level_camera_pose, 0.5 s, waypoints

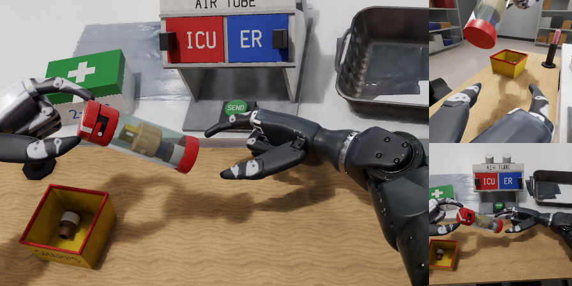R -132 615 486, -95 11 -29, -29 -1 96, 65, tips 9 83 168, 8 161 176, -5 102 119, -25 104 120, -43 106 119. L -258 476 454, 95 24 -19, 26 -31 91, 40, tips -17 84 166, -18 146 177, -2 100 118, 18 103 120, 36 106 119. Camera 693, -17 76 63, 98 22 0
R467654371405511471471499596065t500500500i500500500m500500500r500500500l500500500 L436619363595524481526469591040t500500500i500500500m500500500r500500500l500500500

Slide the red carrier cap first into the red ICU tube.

R472626371412455481486488598069 L437607366598479496496463593000i500499500
